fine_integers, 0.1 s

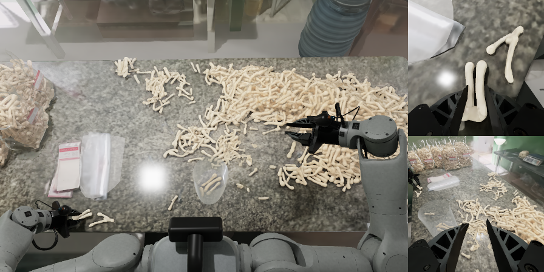R 398 -294 371, 38 75 -54, 89 -45 0, 32. L 190 490 16, 24 -40 -89, -86 -51 0, 26. Camera -23 -37 1195, 44 2 -90, 0 -100 -2
39775,-29362,37099,-20293,-12507,-11128,3240,18950,49017,1581,24676,-14138,6068,2575

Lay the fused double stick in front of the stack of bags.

39777,-29355,37082,-20298,-12508,-11119,3328,18959,48909,1385,24553,-14194,6093,3348
